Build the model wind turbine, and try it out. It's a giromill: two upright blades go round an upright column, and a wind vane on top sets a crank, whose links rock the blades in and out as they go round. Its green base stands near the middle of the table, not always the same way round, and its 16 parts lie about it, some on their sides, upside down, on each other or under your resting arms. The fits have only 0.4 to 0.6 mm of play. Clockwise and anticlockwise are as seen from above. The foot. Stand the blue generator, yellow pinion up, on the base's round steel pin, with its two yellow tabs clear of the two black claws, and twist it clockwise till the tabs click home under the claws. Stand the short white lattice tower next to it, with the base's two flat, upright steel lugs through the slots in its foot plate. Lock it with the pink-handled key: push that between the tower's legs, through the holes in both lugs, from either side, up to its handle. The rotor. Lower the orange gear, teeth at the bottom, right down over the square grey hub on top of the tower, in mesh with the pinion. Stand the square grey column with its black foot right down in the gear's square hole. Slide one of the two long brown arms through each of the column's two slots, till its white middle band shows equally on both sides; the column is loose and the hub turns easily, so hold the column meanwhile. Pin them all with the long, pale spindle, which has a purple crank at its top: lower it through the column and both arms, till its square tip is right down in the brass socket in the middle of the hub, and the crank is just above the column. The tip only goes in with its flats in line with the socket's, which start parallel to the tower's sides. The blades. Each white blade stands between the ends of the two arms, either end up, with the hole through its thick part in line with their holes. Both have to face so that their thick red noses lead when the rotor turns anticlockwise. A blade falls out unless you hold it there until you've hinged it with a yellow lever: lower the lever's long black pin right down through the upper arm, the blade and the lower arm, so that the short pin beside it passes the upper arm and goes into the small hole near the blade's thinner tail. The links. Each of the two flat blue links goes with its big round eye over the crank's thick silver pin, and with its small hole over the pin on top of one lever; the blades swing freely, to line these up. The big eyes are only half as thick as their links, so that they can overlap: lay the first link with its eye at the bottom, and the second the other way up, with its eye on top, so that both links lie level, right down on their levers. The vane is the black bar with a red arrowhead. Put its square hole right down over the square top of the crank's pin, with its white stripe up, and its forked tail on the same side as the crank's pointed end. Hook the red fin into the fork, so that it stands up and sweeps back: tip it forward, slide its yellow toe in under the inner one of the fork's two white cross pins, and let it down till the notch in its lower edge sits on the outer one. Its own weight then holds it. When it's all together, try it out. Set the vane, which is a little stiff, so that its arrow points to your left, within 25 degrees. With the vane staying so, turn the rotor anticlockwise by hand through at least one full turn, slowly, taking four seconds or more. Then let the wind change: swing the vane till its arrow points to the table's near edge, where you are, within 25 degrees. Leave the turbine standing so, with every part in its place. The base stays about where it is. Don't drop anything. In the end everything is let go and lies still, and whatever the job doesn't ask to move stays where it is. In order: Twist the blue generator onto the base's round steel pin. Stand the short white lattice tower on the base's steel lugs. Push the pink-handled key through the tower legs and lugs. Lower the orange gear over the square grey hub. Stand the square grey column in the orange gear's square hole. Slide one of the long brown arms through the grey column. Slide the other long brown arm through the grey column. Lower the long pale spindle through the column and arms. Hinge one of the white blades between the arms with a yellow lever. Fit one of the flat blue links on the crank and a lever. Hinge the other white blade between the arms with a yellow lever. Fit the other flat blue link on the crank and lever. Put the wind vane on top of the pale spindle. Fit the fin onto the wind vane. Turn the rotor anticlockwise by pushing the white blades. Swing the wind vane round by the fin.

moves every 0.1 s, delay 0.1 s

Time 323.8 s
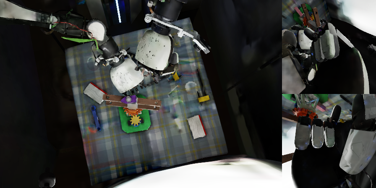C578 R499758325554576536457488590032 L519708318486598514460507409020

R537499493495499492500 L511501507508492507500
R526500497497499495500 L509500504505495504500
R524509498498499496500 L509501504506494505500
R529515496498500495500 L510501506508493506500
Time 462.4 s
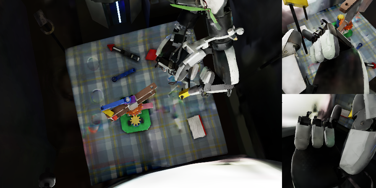C578 R536697302446583490433464565031 L540731312556533425421549463003

L494479503492500494500
L496482503494499495500
L497485503495499497500
L498489503496499498500
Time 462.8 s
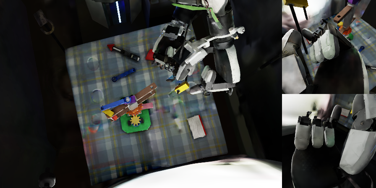C578 R535697301446583490433465565031 L538723313558522422425551458003

L498491502497499497500
L498491501497499498500
L499492501497499499500
L498492501497500498500
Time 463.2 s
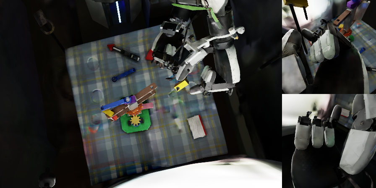C578 R535697301446583490433465566031 L537720314560517422427552455003

L498492501497500498500
L499495501
L500498501
hold
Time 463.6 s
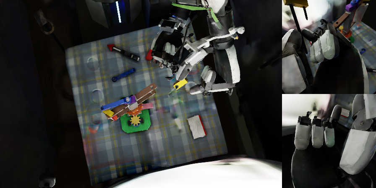C578 R535697301446583489433465566031 L536718314560514421427552454003

hold
hold
hold
R498506502
R497513504500501499500
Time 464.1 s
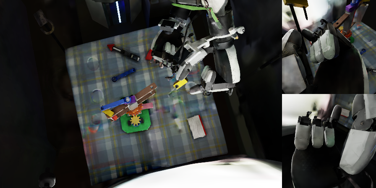C578 R535696302446583489433465566031 L536718314560514421428552454003

R495516504
R494515503
R494514503
R497508501
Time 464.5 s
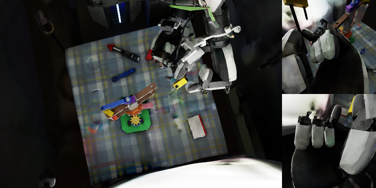C578 R534700303447584489433466566031 L536718314560514421428552454003

R497506501501501500500
R497507501
R497508502
R497510502
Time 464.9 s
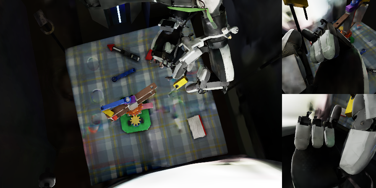C578 R534702304448585490433466566031 L536718314560514421428552454003

R497509502
R498506501
R498503500
hold
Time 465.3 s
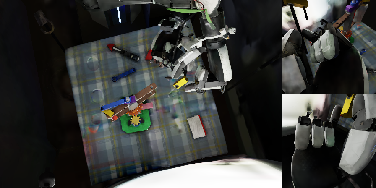C578 R533705304447584490433466566031 L536718314560514421428552454003

hold
hold
R500503501500501500492
R501504502500501500492
R501503502500500500489
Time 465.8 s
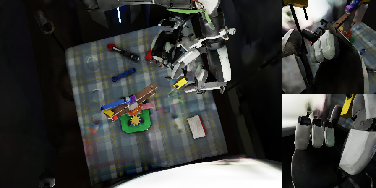C578 R533705304448585491434466567030 L536718314560514421428552454003

R500501501500500500490
R500500500500500500494
hold
hold
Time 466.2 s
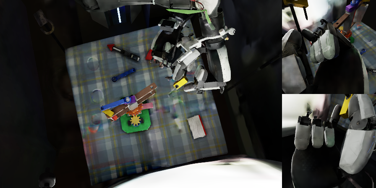C578 R533706305448585491434466567022 L536718314560514421428552454003

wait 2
R500500500500500500492
R500500501500500500492
R500500500500500500495
hold
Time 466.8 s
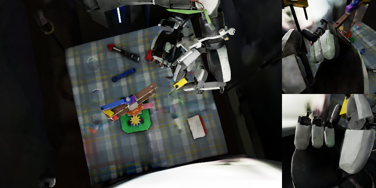C578 R533706305447585491434466567015 L536718314560514421428551454003

hold
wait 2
R500500500500500500487
R500500500500500500487
R500500500500500500490
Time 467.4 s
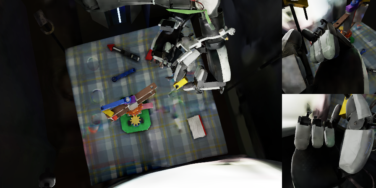C578 R533706305447585491434466567014 L537718314560514421428551454003

R500500500500500500490
R500500500500500500490
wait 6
L500500500500500500514
L500500500500500500508
hold
hold
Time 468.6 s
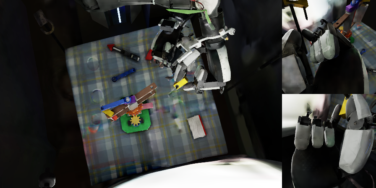C578 R533706305448585491434466567014 L536718314560514421428551454004

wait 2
L500500500500500500509
L500500500500500500509
L500500500500500500507
L500500500500500500505
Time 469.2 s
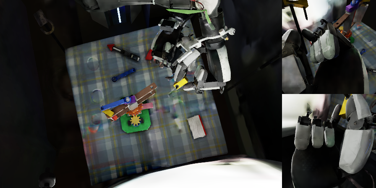C578 R533706305448585491434466567014 L536718314560514421428551454007

L500500500500500500505
hold
L500500500500500500514
L500500500500500500514
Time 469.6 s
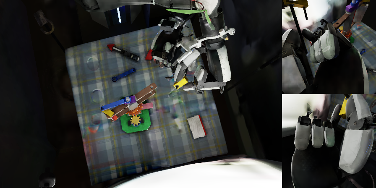C578 R533706305448585491434466567014 L536718314560514421428551454008

L500500500500500500511
L500500500500500500508
L500500500500500500506
L500500500500500500505
